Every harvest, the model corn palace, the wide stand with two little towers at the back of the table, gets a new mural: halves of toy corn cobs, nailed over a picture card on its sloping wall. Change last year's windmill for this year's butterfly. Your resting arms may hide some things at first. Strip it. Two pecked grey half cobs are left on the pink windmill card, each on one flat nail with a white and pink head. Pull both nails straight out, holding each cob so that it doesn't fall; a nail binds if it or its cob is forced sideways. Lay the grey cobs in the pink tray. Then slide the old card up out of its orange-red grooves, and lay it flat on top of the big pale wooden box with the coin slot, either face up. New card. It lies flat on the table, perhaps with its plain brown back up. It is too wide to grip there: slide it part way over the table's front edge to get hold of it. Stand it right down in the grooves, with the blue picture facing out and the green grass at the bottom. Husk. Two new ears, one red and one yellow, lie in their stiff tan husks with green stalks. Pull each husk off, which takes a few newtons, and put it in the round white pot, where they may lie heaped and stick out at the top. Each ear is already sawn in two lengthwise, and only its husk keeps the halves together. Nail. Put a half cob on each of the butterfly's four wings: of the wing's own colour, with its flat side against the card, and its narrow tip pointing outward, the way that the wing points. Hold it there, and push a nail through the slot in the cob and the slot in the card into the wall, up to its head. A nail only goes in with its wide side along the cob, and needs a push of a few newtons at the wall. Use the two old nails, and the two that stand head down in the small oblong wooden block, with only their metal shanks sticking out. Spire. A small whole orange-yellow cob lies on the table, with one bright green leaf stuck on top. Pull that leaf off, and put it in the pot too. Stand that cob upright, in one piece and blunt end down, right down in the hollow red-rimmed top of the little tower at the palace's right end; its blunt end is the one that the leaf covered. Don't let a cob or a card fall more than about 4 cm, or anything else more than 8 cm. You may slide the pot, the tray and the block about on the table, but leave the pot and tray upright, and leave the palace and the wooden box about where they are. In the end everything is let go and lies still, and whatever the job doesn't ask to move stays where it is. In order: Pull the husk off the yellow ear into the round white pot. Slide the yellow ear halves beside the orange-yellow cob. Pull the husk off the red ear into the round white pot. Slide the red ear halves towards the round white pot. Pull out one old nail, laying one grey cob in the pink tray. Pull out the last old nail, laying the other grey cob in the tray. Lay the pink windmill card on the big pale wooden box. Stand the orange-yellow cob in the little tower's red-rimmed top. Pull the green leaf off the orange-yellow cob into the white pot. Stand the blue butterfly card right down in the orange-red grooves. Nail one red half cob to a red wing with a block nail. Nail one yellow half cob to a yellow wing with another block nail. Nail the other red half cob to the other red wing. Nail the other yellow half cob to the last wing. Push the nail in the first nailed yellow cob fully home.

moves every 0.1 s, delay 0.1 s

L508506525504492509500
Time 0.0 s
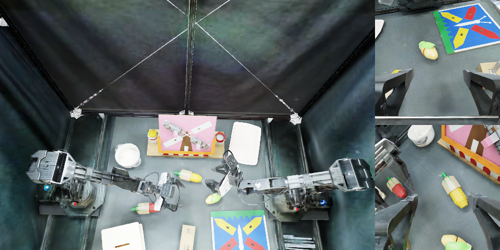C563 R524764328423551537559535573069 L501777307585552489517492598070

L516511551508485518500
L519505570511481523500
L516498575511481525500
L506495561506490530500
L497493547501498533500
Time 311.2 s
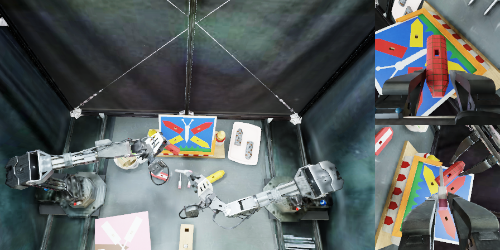C563 R504751328434537566472407524011 L483754357559574533562432540032

R492482503528493478490 L508488538507499493490
R492482503528493477490 L504500538503498496490
R492482502528494476490 L504500525501498497490
R493482503528494476490 L504496513500498497490
R492482502527495476490 L505491506501499496490
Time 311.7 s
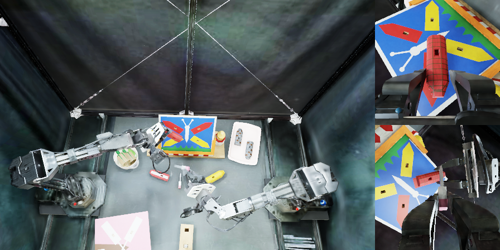C563 R501744330439530573437426478011 L484753369561569539560428534032

R493482502527495475490 L505490505501499496490
R493484502526496474490 L505491504501499496490
R494484501526497473490 L505491504501500497490
R494484502525497473490 L504491504501500497490
R494485501524498472490 L504492504501499497490
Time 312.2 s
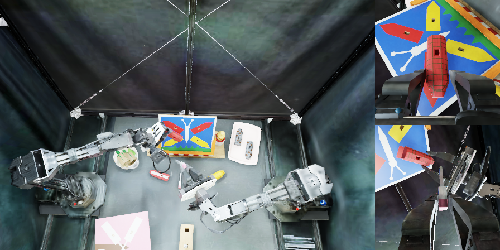C563 R499737331445524580417475451011 L485753369562568539559427534032

R494486503524499471490 L504491505501499497490
R495486504524499471490 L503492505501499497490
R495488505523499471490 L504491504501499497490
R495489506523500470490 L504492504501499497490
R495493511522501470490 L503492505502499497490
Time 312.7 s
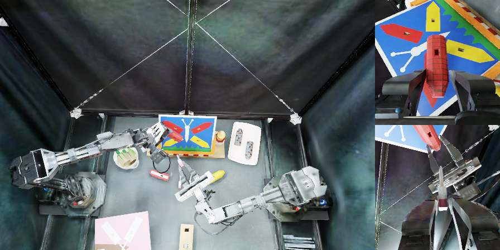C563 R497733332453518586421536450011 L485753369562568538559427534032

R494496516521502470490 L503492505501499497490
R493505524515502478490 L504491505501499497490
R493511531510502485490 L503492504
R493516533505502492490 L503491504501499497490
R494519533503501496490 L503492505501499497490
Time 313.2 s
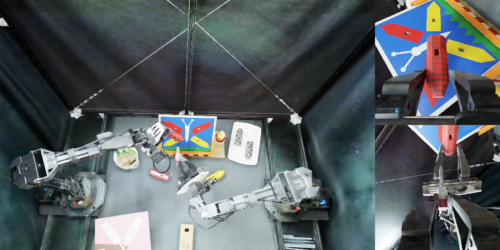C563 R494736340460513591440571463011 L485753369562568539559427534032

R497514521 L503491504501499497490
R499507511 L503492505
R500502504 L503491505501499497490
L503492505501499497490
L503492504501499497490
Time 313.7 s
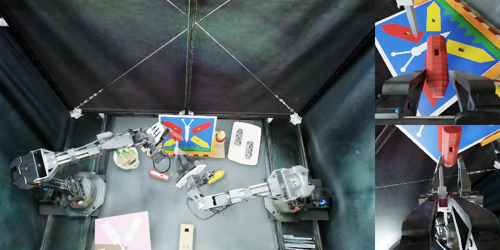C563 R493740346460513591442573464011 L485753369562568539559427534032

L503492504
L503492504
R500501502 L503492505501499497490
R500500502 L503493504
L503492504
L503492505501499497490
L503492504501499497490
L503492505
R499506507 L503495511501500498490
R497511512500500498490 L503497517
R498511511 L503495516
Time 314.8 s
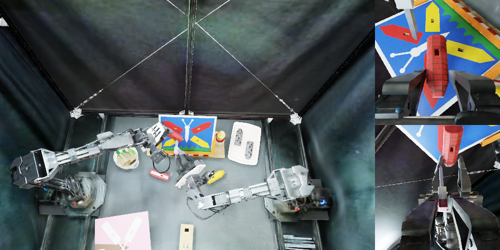C563 R493741348460513591442574465011 L485754370562569538560427534032

R498509512 L504493518501499497490
R498508511 L505492517501501497490
R498508510 L504492519501500497490
R499505507 L504491516501498496490
R500504506 L504492510501498497490
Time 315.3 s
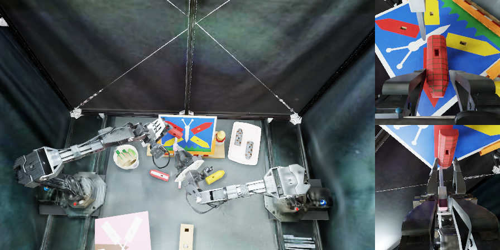C563 R492744352460513591444575465011 L485755374562570536562428532032

R500504506 L504491507501499497490
R499505506 L503490506502499497490
R500505507 L503490506501499497490
R500505508 L503491507501498497490
R499504505 L502490507501498497490
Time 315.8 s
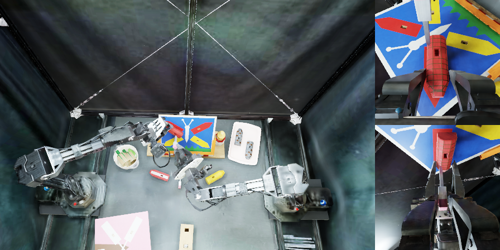C563 R492746355460513591444575465011 L485755375562569536561428533032

R500503503 L502490506502499497490
L502491506502499497490
L503490507502498497490
L502491507501498497490
L502491506501498497490
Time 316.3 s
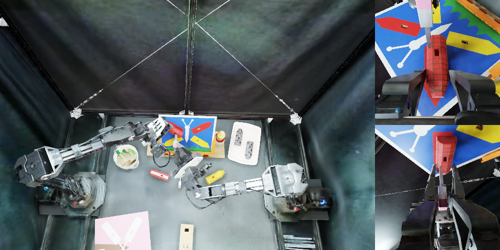C563 R492747357461513591444575465012 L485755376562569537561428532032

L503491505501499497490
L502491506501499497490
L503491506501499497490
L502491506501498497490
L502491507502498497490
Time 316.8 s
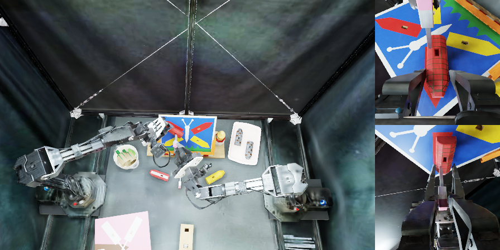C563 R492747357461513591443574465012 L485755375562569536561428533032

L502491507502498497490
L502491506501499497490
L502491505501499497490
L502491506501498497490
L502492506501498497490
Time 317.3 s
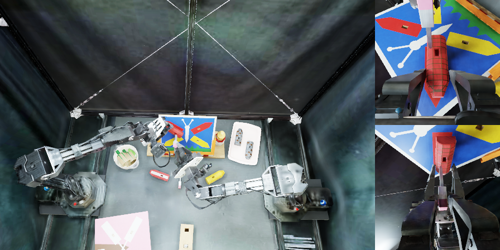C563 R492747357461513591443574465012 L485755375562569536561428533032

L502492506501498497490
R500500502501500500490 L502492507501499497490
R499502506 L502492508502499497490
R498503508 L501493510502498497490
R499505509501500500490 L501494511502498497490
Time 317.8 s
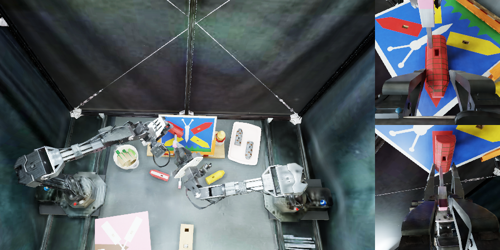C563 R491747357460513591443575465012 L485755376563569536561427532032

R499505509 L502495509501498497490
R500502505 L501495508501498497490
R500501503 L501494507501498497490
R500502501 L501494506
L500494506
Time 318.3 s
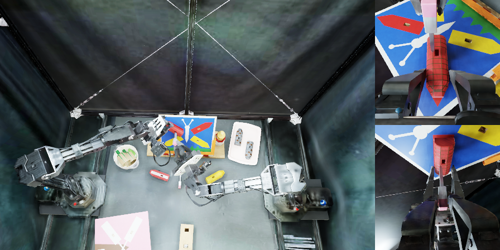C563 R491748359460512591443575466012 L485755377563568537560427532032

L501495506
L500495506
L500494506
L500494506
L500494507
L500495506
L501494505
L501495504
L501495504
L501494504
L501495504
L501496504
L501495504
L501496504
L501495504
L501496504
L501496503
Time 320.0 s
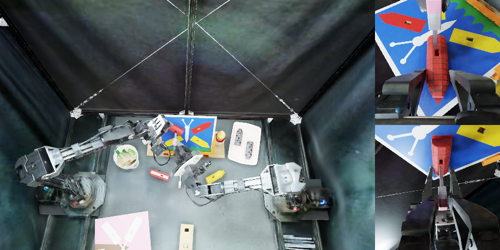C563 R491749359460512591443575466012 L485754378564567538559426533032

L501497502
L501497502
L501496501
L501497502
L501497502
L501497501
L501496501
L501496502
L501497501
L501497501
L501497502
L501497502
L501497502
L501497502
L501497501
L501497502
L501497501
L501497501
R499502503 L500499502501501500490
R500503507 L500501502501501501490
R500504507 L500501502
R500504507
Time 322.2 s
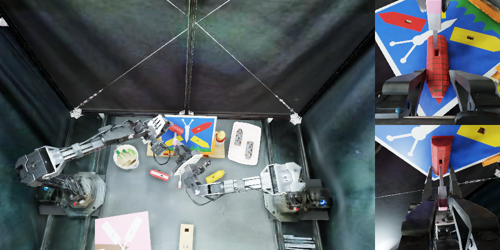C563 R491749360460512591443575466012 L485755378564567538559426532032

R500504505
R499503503
R499504505
R499505506
R499505506
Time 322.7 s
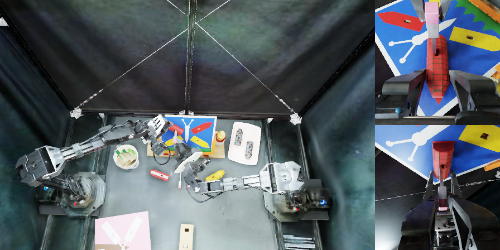C563 R491750363460512591443575466012 L485755378563567538559426532032

R499505507
R500505508
R499504507
R499503504
R500502502
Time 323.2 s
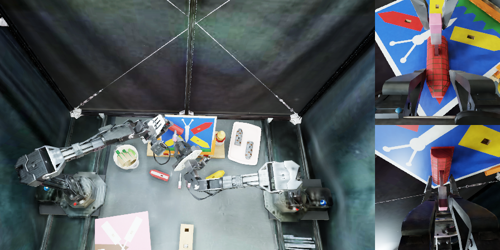C563 R491751366460512591443575466012 L485755379564567538559426532032

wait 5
R499502502
R499502504
R499503505
R499503505
R500503506
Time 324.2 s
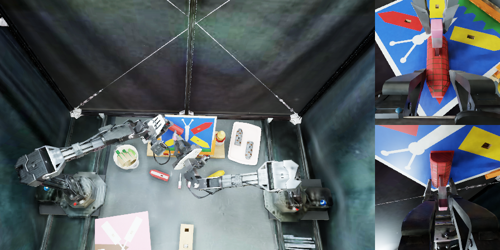C563 R491753367460512591443575466012 L485755379563567538559426531031

R501503507499501501490
R503504507
R503504508
R503503507
R503504509
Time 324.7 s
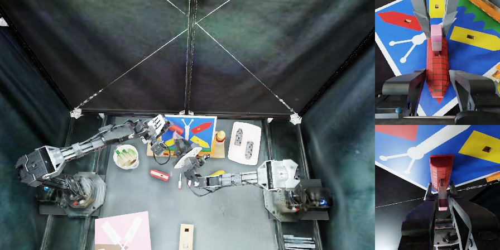C563 R491753369460512591442574465012 L485755379563567538560426532031

R503504509499502499490
R503504508
R502503507
R502503507
R502503507
R502503507
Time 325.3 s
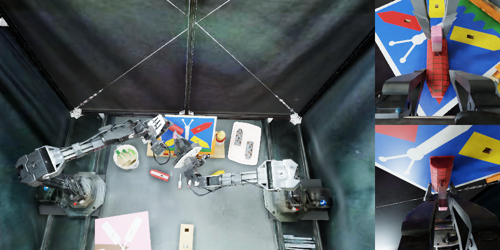C563 R491754369460512591443574465012 L485755379563567538560426532031

R502503507
R502503507
R502503508
R502503507
R502503507
R503503507
R503502507
R502503507
R502503507
R502502507
R502502507
R503503508
R504503510
R504505512
R505506514499503499490
R505506515499503500490
R505507516499503499490
R506507518499503499490
R507509520499503499490
R508510522498504499490
R510510525498505499490
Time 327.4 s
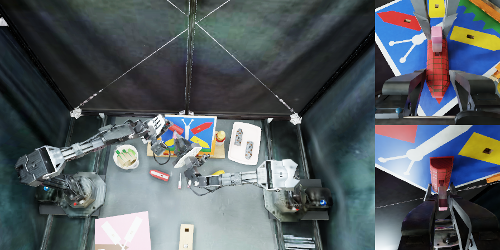C563 R491754369460511591442574465012 L485755379563567538560426532031

R511511527498506499490
R513511528497507498490
R513511527497506498490
R512511527498506498490
R510508523498505499490
R507508520499504499490
R506507517499503499490
R505506516499503499490
R504506514500502498490
R502504512
R501504510500501499490
R501505510
R501505511
R501504510
R501505510
R502504510
R502505511
R501505510
R502504511
R501504510
R502504511
R502505511
R502504511
R502505511
R502503508 L501500500500500500514
R501501505 L500500500500500500511
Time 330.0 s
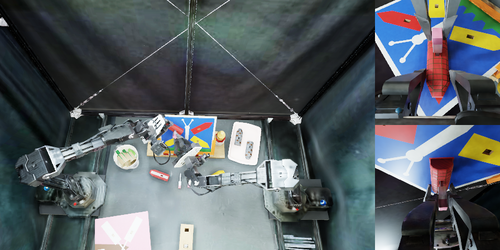C563 R491754370460511591442574465011 L485755379563567538560426532032

R501500503 L500501500500500500508
R500497497 L499502499
R499496494 L498504499
R499496495 L498503498
R500496495 L498503498
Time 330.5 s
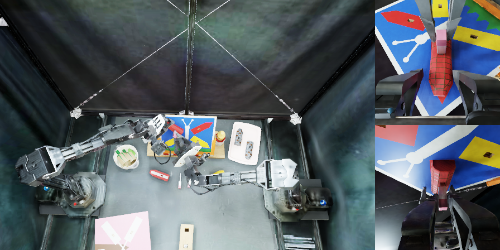C563 R491754371460512591443575465012 L486754379564566539558425531041

R500496494 L498503498
R500496494 L498504499
R500495495 L498503498
R500496495 L498505498
R500496495 L498504498
R499495496 L498503498
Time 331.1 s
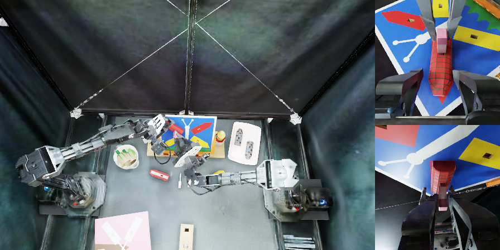C563 R491755370461512591443575466012 L486754379565566539558425531041

R498495495 L498503498
R498495496 L498505498
R498495496 L498504498
R498495495 L498505498
R498495496 L498504498
R498495496 L498504498
R498495496 L498504498
R498495496 L499503498
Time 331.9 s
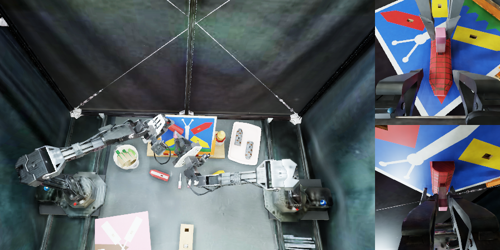C563 R491755370462513591443574466011 L486754379564566539558425531041

R498496496 L499502498
R498495496 L498502499
R498495497 L499502499
R498495496 L499502499
R498495496
R498496497 L499502499
R498496496 L499502499
R498496496 L499502498
R498495496 L499502499
R500498501 L499503499
R502499506499501500490 L498502500
R503500508 L499502499
R503501511
R503501511 L499502499
R503501513
R504503514 L499502499
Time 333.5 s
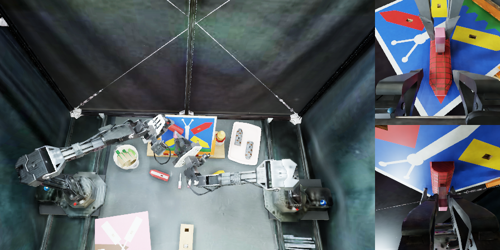C563 R491755371462513591443575465011 L486754379564566539559425531041

R504504515500502501490 L499502499
R506504516500503500490 L499502499
R507506517499503500490
R509505518499504500490
R510506520499505500490
